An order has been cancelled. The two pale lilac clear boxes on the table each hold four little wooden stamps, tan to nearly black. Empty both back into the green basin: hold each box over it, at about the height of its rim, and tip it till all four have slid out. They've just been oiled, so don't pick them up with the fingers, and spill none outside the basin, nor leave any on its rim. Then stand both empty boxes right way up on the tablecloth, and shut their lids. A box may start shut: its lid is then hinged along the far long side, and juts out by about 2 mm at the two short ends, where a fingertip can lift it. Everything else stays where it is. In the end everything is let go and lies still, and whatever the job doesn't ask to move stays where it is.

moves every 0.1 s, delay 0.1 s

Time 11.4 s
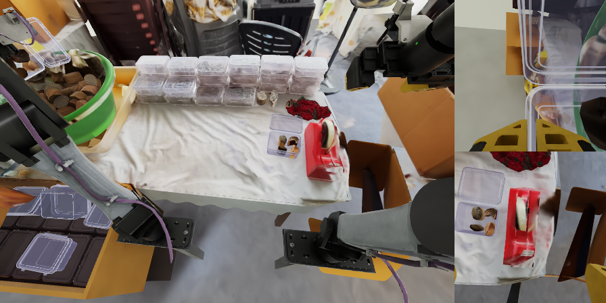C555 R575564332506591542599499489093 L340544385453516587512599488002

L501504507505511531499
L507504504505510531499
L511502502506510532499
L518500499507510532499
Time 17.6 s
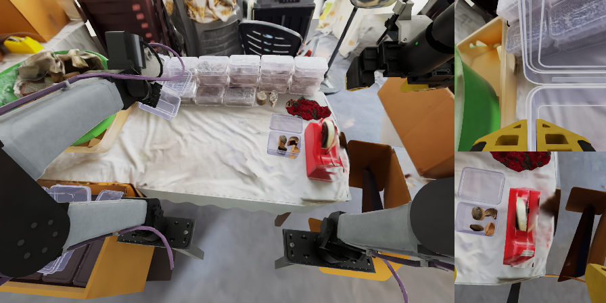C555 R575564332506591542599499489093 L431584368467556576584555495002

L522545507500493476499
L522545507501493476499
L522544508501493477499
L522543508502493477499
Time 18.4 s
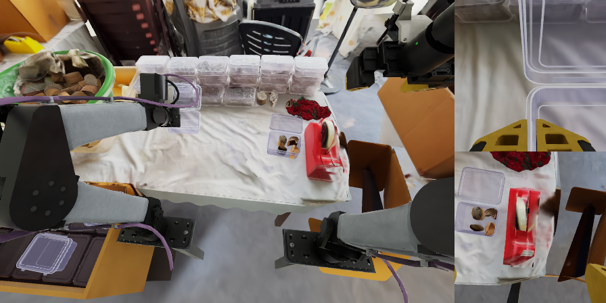C555 R575564332506591542599499489093 L441613367483569571598517507002

L516528509503496485499
L512522508503497489499
L510518508503498492499
L507517506502499495499
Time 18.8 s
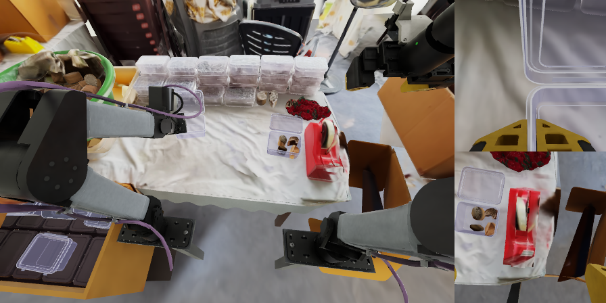C555 R575564332506591542599499489093 L444621368488569571599505511002

L506517505501500496499
L506514504500500497499
L505513503
L504513502
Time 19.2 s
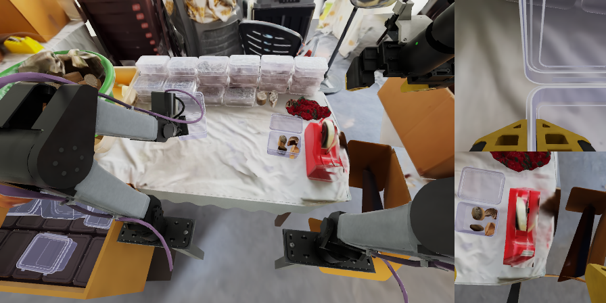C555 R575564332506591542599499489093 L445624369489568572599502513002

L504516501
L504518500
L504515500
L504511501
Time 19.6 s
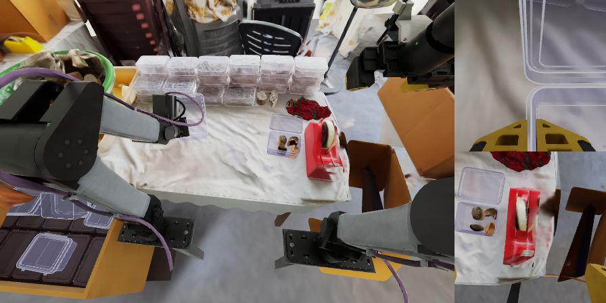C555 R575564332506591542599499489093 L445627369489568572599502513002

L504508501
L504508501
L504509500
L504509500
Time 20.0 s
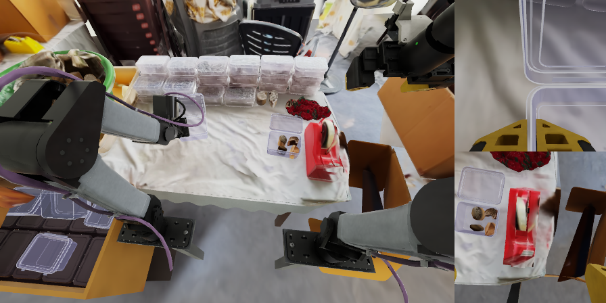C555 R575564332506591542599499489093 L445627369489567573599502513002

L503508499
L502504500
hold
hold
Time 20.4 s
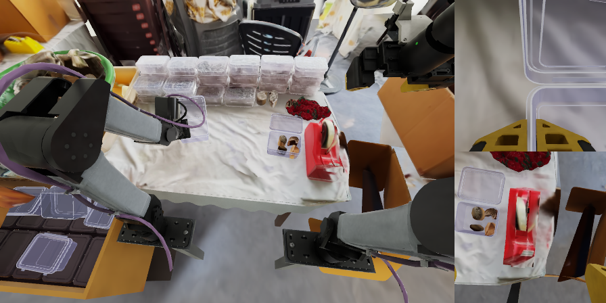C555 R575564332506591542599499489093 L446629369490569572599501513002

L500500501500500500523
L500500501500500500523
L500500500500500500516
hold
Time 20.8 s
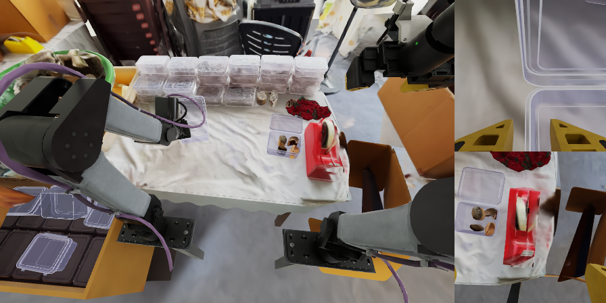C555 R575564332506591542599499489093 L446629369490569572599501513023

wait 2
L500491499
L500482498498500500500
L502463498495500500500
L505445500493500499500
L510435501488500498500
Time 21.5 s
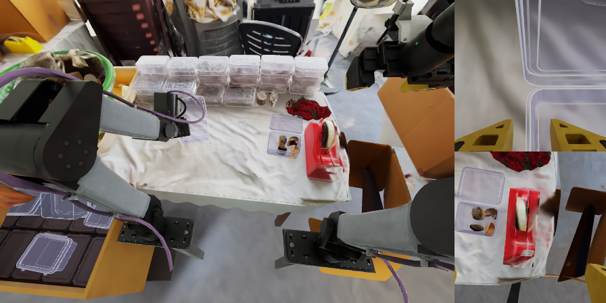C555 R575564332506591542599499489093 L446624370491570571599501512023

L512440496481500498500
L512453494475500499500
L510464493473500500500
L504488501475499501500
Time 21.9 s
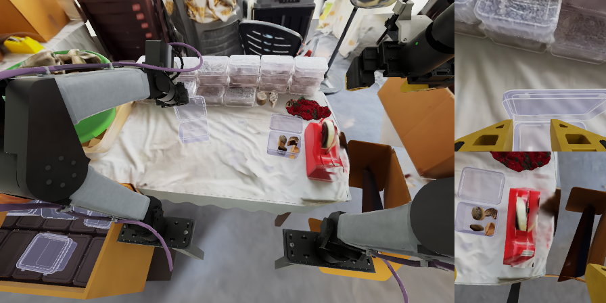C555 R575564332506591542599499489093 L452597378494574567599498512023

L500504507478499501500
L496514514483499501500
L494512522488500501500
L493510526493500501500
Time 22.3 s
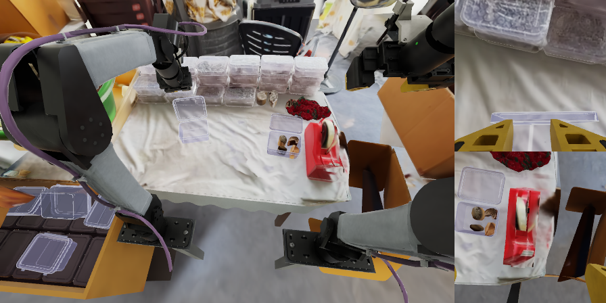C555 R575564332506591542599499489093 L454596385494584554599500511023

L492511528496499501500
L494522514
L495532501
L496526482
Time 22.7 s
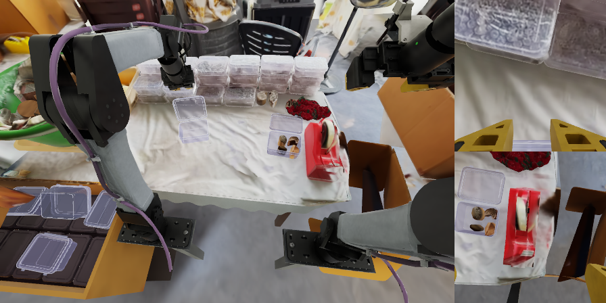C555 R575564332506591542599499489093 L454601393494586551599500512023

L498518469
L500502462
L501494454
L503493457
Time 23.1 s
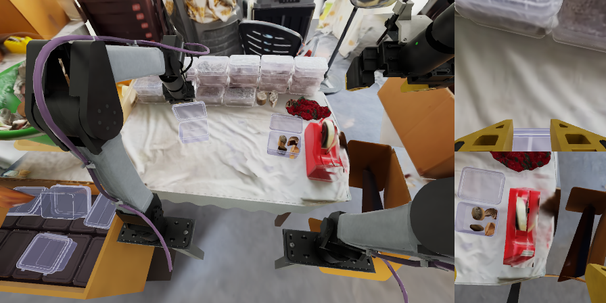C555 R575564332506591542599499489093 L454610384494588548599501512023

L502495463503499501500
L498497473503498501500
L497500478502498501500
L496501481502498502500
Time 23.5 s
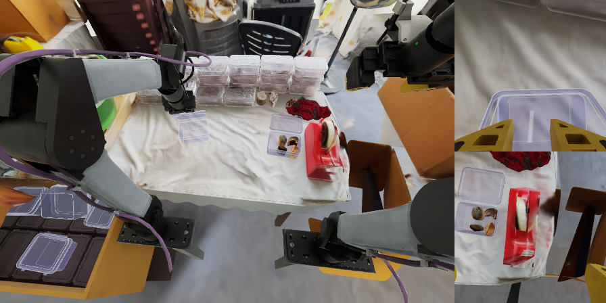C555 R575564332506591542599499489093 L456610372495587549599499510023

L497501481502498502500
L497499483502498502500
L496498486502498502500
L495497490502498502500
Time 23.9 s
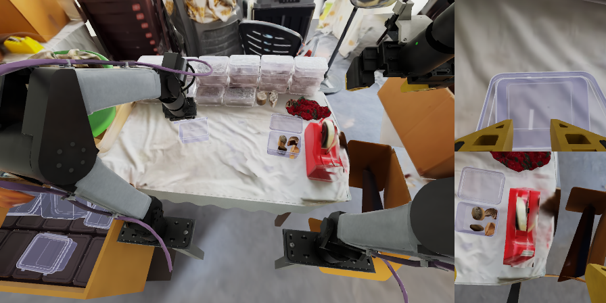C555 R575564332506591542599499489093 L456612367495587549599499510023

L495497491502498502500
L495498490502498502500
L496498488502498502500
L496498488502498502500
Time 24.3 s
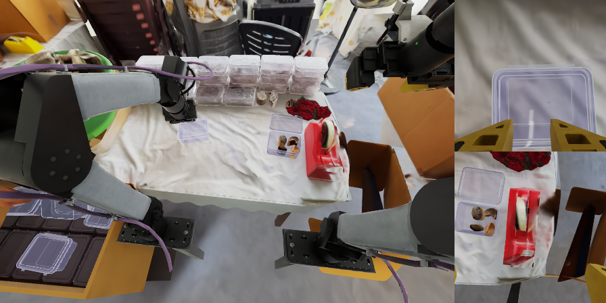C555 R575564332506591542599499489093 L457613365495587549599499511023

L495497491
L494496495
L494496496
L494496496
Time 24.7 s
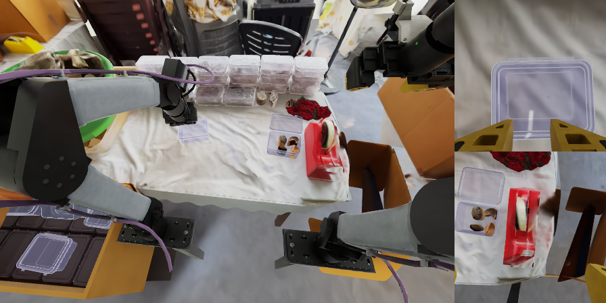C555 R575564332506591542599499489093 L457613363495587550599499511023

L494496496
L494496496
L495497497
L496499497
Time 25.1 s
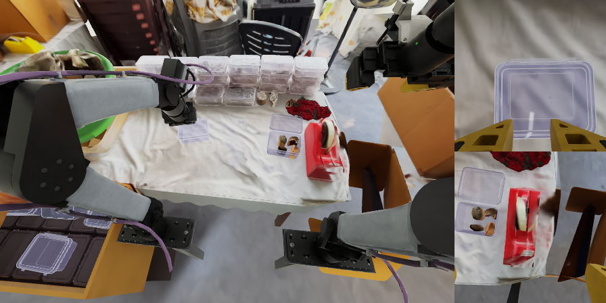C555 R575564332506591542599499489093 L456612363494586551599500512023

L497501497
L499502497
L499501498
hold
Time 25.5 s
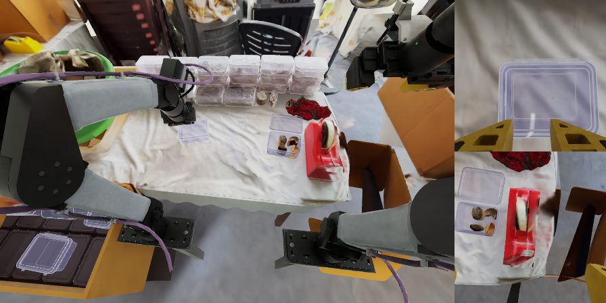C555 R575564332506591542599499489093 L456612363493585552599501512023

hold
hold
hold
hold
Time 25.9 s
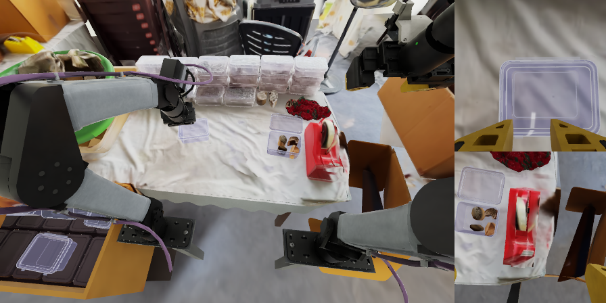C555 R575564332506591542599499489093 L455612362493586551599501512023

hold
L510500498501502500500
L519500496502503500500
L531500494503504500500
L537499494504505500500
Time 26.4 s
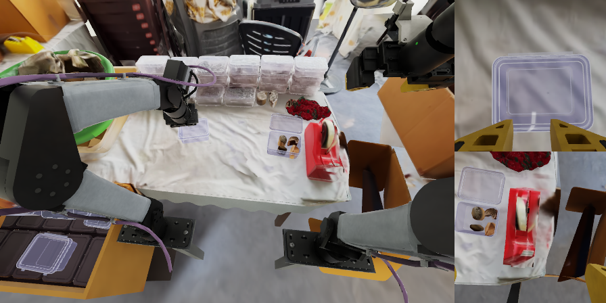C555 R575564332506591542599499489093 L459612361494586551600501509023

L538497495506504500500
L538497496506503499500
L538497496507502499500
L538497497507502499500
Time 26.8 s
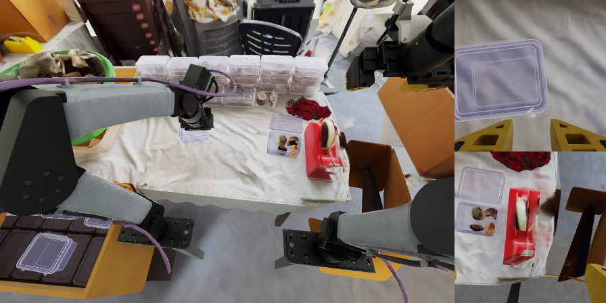C555 R575564332506591542599499489093 L472612357498584554600502501023

L539498498507502499500
L539500498507502500500
L540500499506502500500
L542498501507503499500
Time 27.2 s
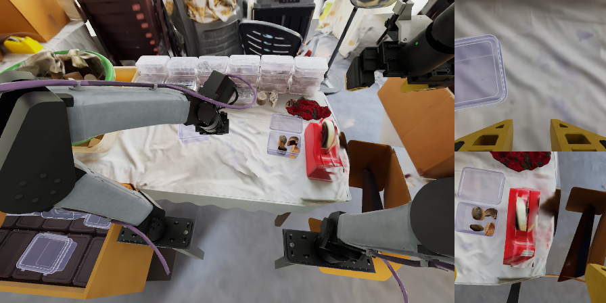C555 R575564332506591542599499489093 L485612353502582558600502494023

L544494503508503498500
L546492504509503497500
L547491503509503497500
L547492502508503497500
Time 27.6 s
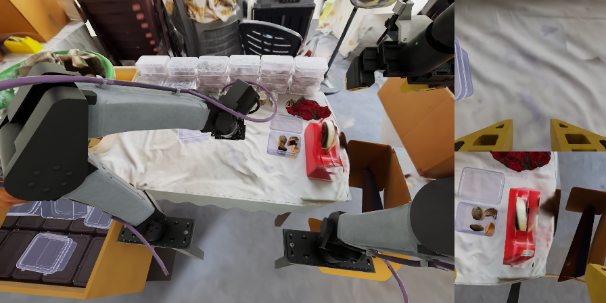C555 R575564332506591542599499489093 L497613350506579561599503487023

L546493502508502497500
L546494501508503497500
L546494501508503497500
L543494501507503497500
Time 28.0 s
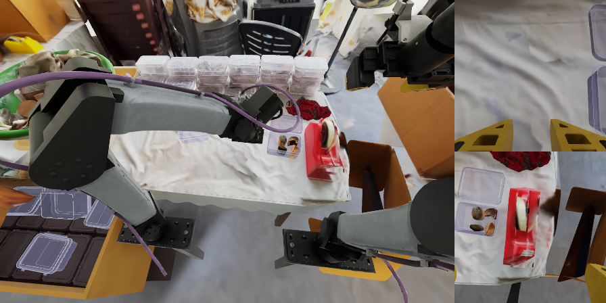C555 R575564332506591542599499489093 L511613347510576565598502481023

L534494503506501497500
L529494504506501497500
L526496504505500498500
L526497503505501498500
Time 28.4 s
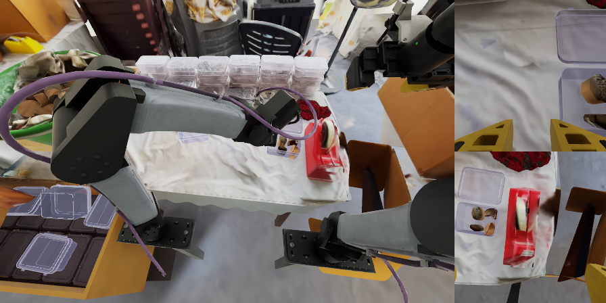C555 R575564332506591542599499489093 L520612345514573567597502478023

L525497503504501498500
L521497503504501498500
L517497505504500498500
L516497505503500498500
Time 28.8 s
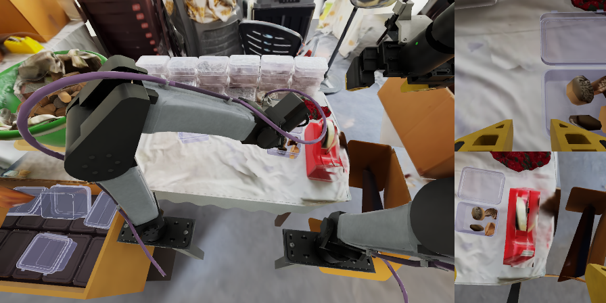C555 R575564332506591542599499489093 L525612345516572568597502475023

L516498504503500499500
L518497504503500499500
L518498503503500499500
L515499503503500499500
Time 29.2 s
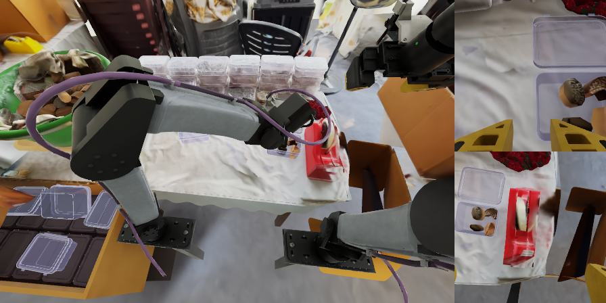C555 R575564332506591542599499489093 L527611344517571569597502475023

L511500503
L509500504
L509500505
L509500505
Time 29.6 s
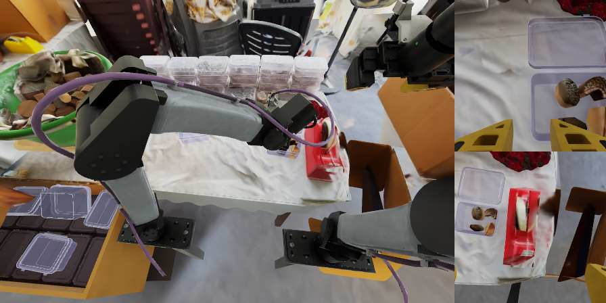C555 R575564332506591542599499489093 L528611344517570569597502474023

L509500504
L508500503
L505498502
L503497502
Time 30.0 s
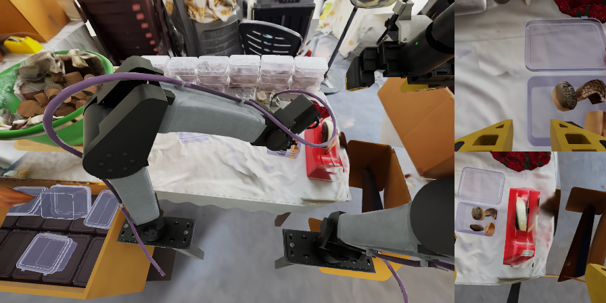C555 R575564332506591542599499489093 L530612345517569570597502474023

L501498502
hold
hold
hold
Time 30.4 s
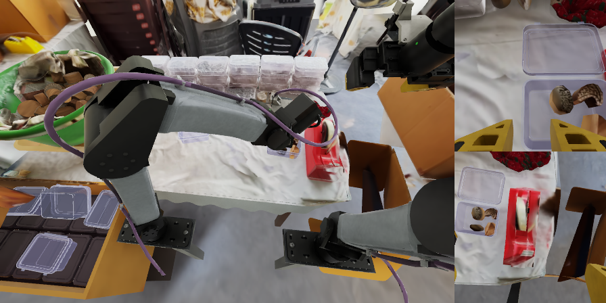C555 R575564332506591542599499489093 L531611345518568571597501475023

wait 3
L498507503
L498513506
L498523510
L495532513
L494537514
L495537512498502502500
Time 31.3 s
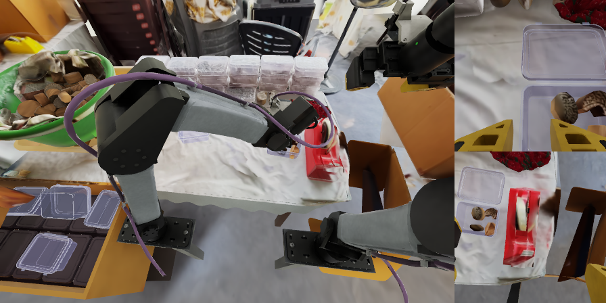C555 R575564332506591542599499489093 L531616349517568572597501476023

L500532509499503500500
L502528507499503499500
L501524504499503499500
L501521503498503500500
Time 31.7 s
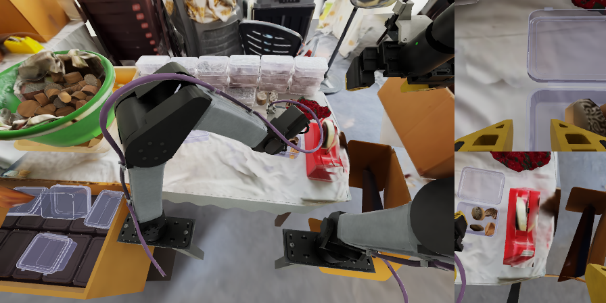C555 R575564332506591542599499489093 L531625353516568572597502477023

L499516501498503500500
L498512499498503501500
L497509498498503501495
L496509497498503501495
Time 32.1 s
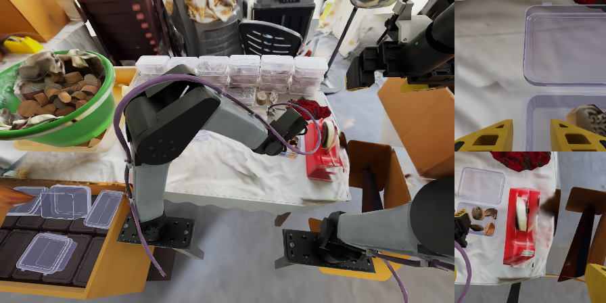C555 R575564332506591542599499489093 L532627354517567572597501476023

L496510496497502501490
L495511496497502502493
L495509497497502502484
L497506498498501501487
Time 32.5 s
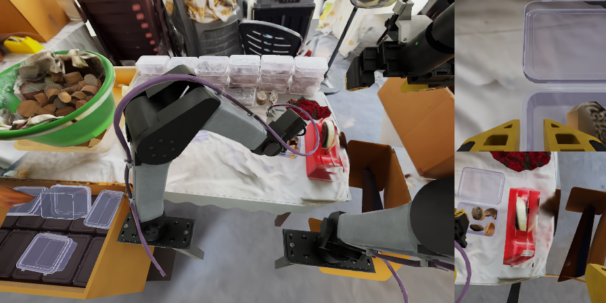C555 R575564332506591542599499489093 L531629353518568571597501475008

L499504498
L498504498
L498504498
L498504498
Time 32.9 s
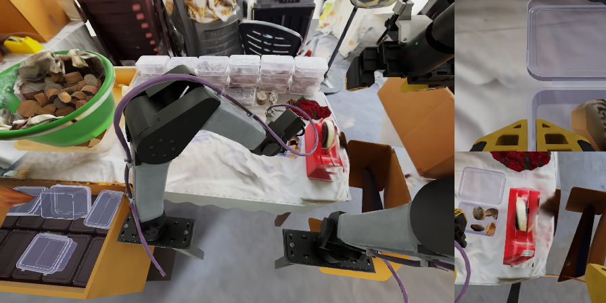C555 R575564332506591542599499489093 L531629354518568571597500475002

L498495498
L498487498
L498471498
L498455498
L499443499
L503433502
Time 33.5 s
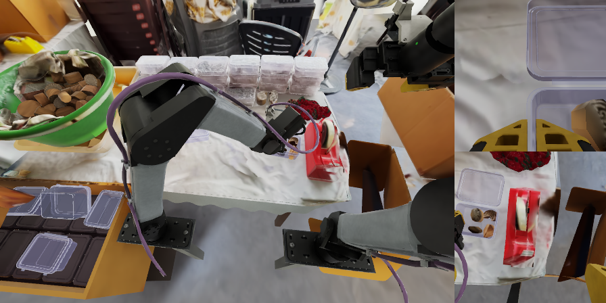C555 R575564332506591542599499489093 L530627352516571569596504474002

L505437504503499496499
L504447504504499495499
L502461503503499496499
L502470503503499496499
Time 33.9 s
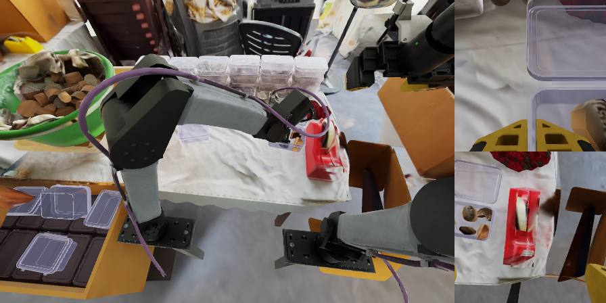C555 R575564332506591542599499489093 L530616352516571568596504473002

L504471504504499495499
L507469506505499494499
L507468506505499493499
L508468506505498493499
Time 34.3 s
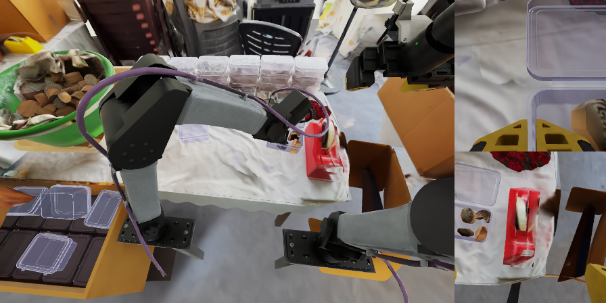C555 R575564332506591542599499489093 L529616352514573567596506473002

L507470506505498493499
L505477505504499495499
L501489502502499497499
hold
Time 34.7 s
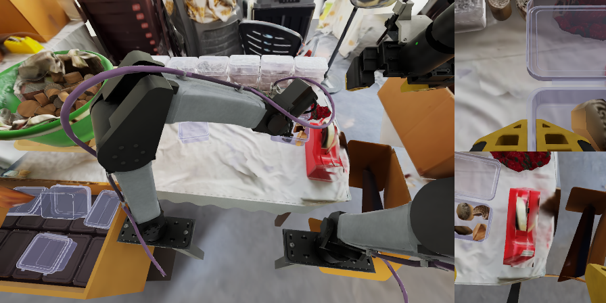C555 R575564332506591542599499489093 L531608353519569570596501473002

L499503501
L499504501
L499504501
L499504501
L499504500
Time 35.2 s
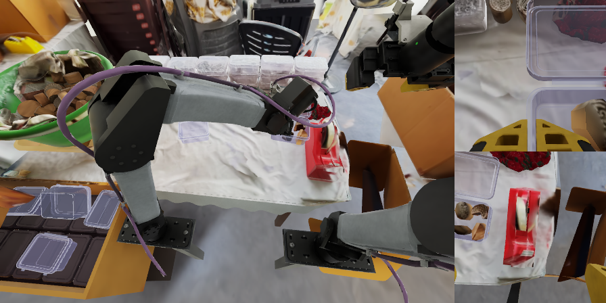C555 R575564332506591542599499489093 L531608353519569570596501473002

L499504500
L499504500
L499504500
L499503500
L499504500
L499504500
L499504500
L499504499
L499503499
L500503499
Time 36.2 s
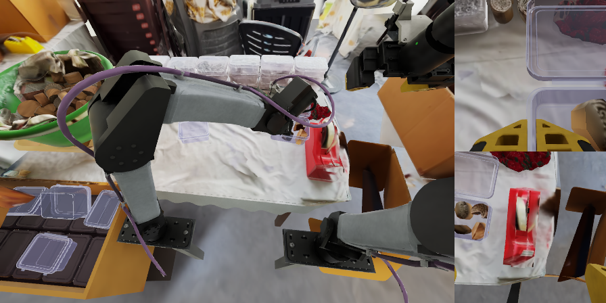C555 R575564332506591542599499489093 L531608353519569570597501474002

L500502500
L500502500
L492498501
L483495502
L471488504500501502499
L465476504
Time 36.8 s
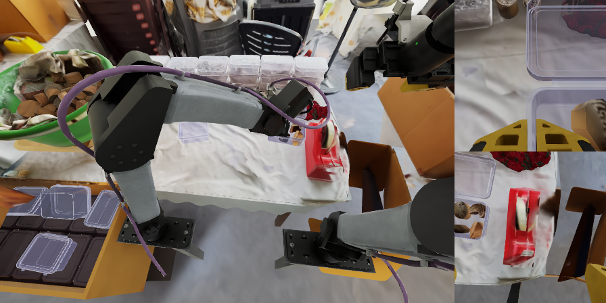C555 R575564332506591542599499489093 L527611354515570570597503475002

L465465504502503498499
L466463502502504498499
L466468500501505499499
L465474499499506501499
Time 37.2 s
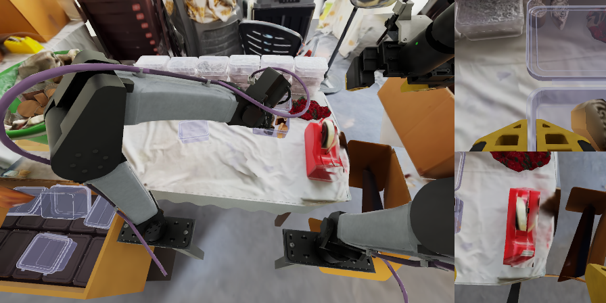C555 R575564332506591542599499489093 L515603357514568572597503478002

L465477498498507502499
L465476497498507502499
L466476496498507502499
L466476496498507502499
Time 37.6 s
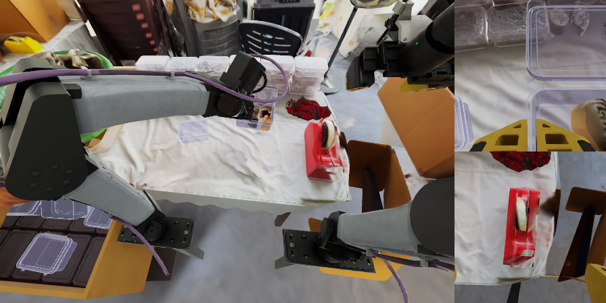C555 R575564332506591542599499489093 L502596360514568572597504478002

L467476496499507502499
L467477495499508502499
L467478494498508502499
L468478494498508502499
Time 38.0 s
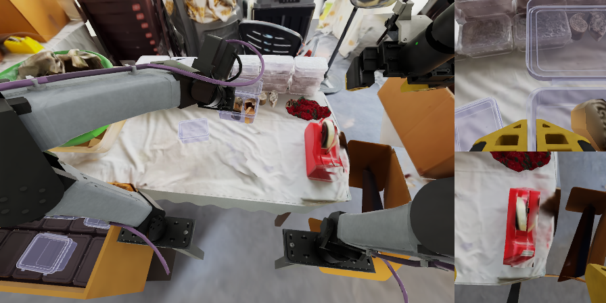C555 R575564332506591542599499489093 L489589362513568572597506478002

L469477495498509502499
L470475495499509502499
L471471496500509501499
L473465498502510501499
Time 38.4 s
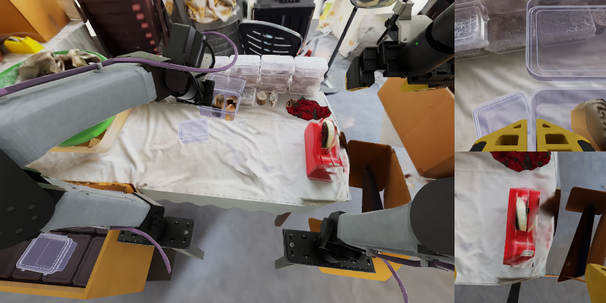C555 R575564332506591542599499489093 L475586362510571570597509477002

L474462499503510500499
L474462499504511501499
L474464498503511501499
L475465498503511502499
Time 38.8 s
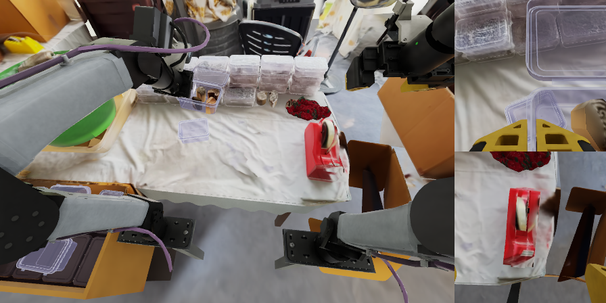C555 R575564332506591542599499489093 L462579364508571570596512477002

L475465498504511502499
L476466498504512502499
L475468498504512503499
L476468499504512503499
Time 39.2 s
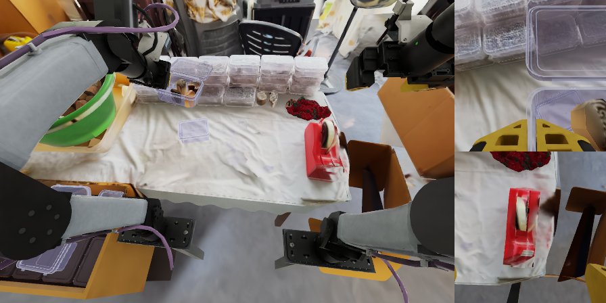C555 R575564332506591542599499489093 L448573366506570571596516476002

L477471501503513504499
L477474502503513504499
L477476503503513504499
L477475502503513504499
